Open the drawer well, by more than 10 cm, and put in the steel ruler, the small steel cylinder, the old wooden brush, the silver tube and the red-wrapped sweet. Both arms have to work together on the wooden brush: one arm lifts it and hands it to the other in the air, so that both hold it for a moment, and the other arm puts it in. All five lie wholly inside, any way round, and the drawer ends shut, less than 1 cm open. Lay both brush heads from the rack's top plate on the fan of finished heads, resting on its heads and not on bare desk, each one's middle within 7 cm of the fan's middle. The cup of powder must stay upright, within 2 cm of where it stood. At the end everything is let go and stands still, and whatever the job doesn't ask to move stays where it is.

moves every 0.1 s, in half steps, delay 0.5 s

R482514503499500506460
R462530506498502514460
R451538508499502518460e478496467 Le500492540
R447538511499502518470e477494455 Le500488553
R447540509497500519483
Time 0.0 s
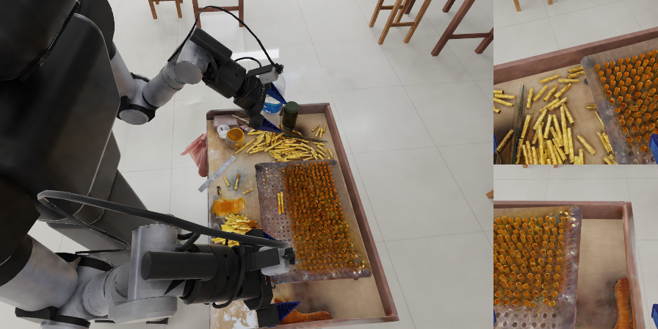C558 R525651279581557513515502401104e419649268 L527651384582556485480503402103e420649400

R447540513499500518494
R447540509497502517500e481494469 L487510508501500504460e494486548
R445540509497502519500e483490458 L477518518503500508460e487484559
R445540509497500519500 L467524524506500509460
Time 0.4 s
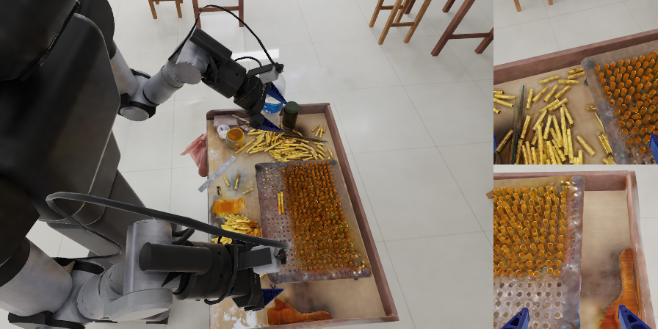C558 R517657280575565511513503401055e416648266 L527651384582556485480503402103e420649403

R447538511499500518500 L465524522504498512460
R447540509499502518500e488492474 L464526526506498511471
R447540511499502518500e492488465 L465524524506500511486
R445542509497500519500 L464526526506500511500e477486534
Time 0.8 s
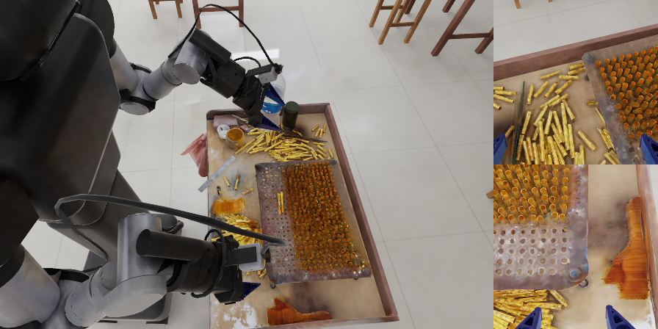C558 R506666281566574509511503401044e412648261 L525653385581557485480503402081e419648408

R447542511499500518500 L466524526506498511500
R449544508501502516500 L464526526506498511500
R449546508500502514500e473490482 L465524524504500512500
R451550508502502512500e466486475 L464526526506498511500
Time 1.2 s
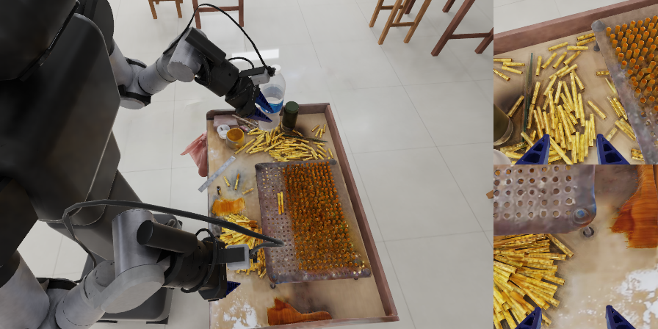C558 R493676283554584507510503400044e408646257 L517659390575565488480506402031e414646413

R452552506504500510500 L466524528506498511500
R454554505507502507500 L464526526506500511500
R456556503507502507500 L464526528506500511500
R458558501509502503500 L463526524506498511500
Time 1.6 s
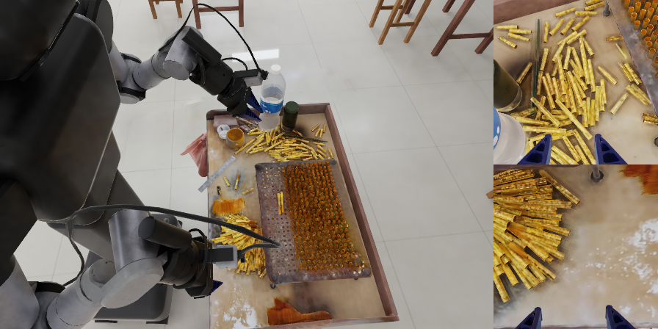C558 R484683285545589507508503400044e404645255 L511663394571570491480508402031e410645416

R460560502510502500500 L464524526506498511500
R460562502512502498500 L464524526506500511500
R466560501512502496500 L466524526506500511500
R475540498506502499500 L478516516503498508500
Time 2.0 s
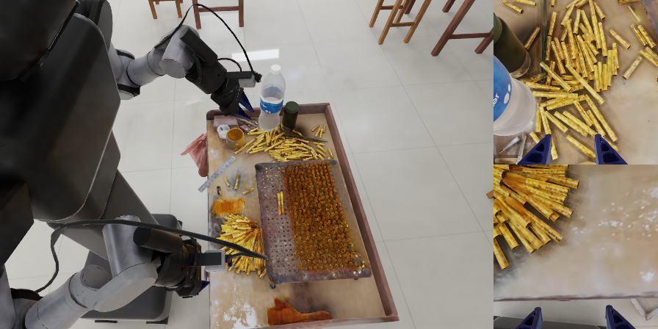C558 R474695286540591511507508401044e393642252 L503669400564576494479510403031e405643419

R479536497506502497500 L482514513503498506500
R486536500509502492500 L480514515503500506500
R477540498508502497500 L480514515503500508500e488482526
R486526498506500497500 L486510512e494484525
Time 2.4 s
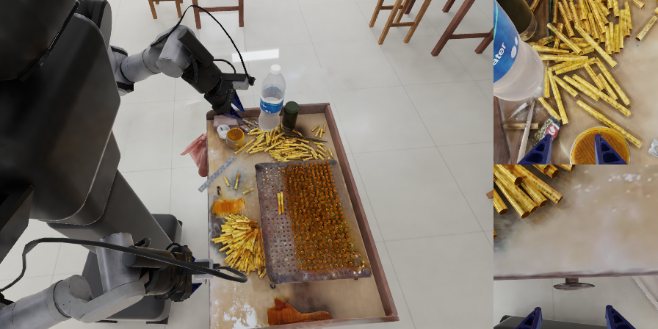C558 R468706288544588518506517402044e381637251 L496674405558581497479512403031e400641420

R488522498506500497500 L487510508503498504500
R489522498 L487510506
R489520498504502499500 L489508506501500504500
R492514501 L493506505
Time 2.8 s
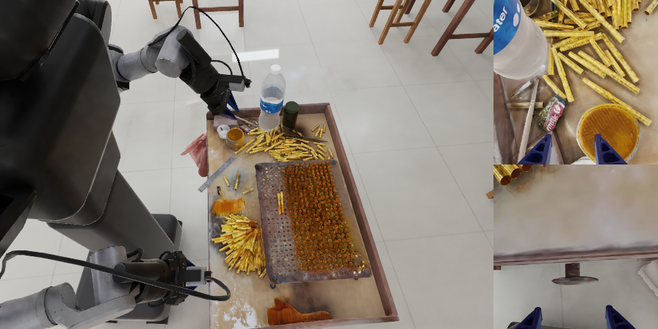C558 R466712288547586521506521402044e376634251 L493676407555583499478513403031e398640421

R492514499504500497500 L493504507503500504500
R494514501 L491506506
R491516497502500500500 L493506505
R494512501 L494504503
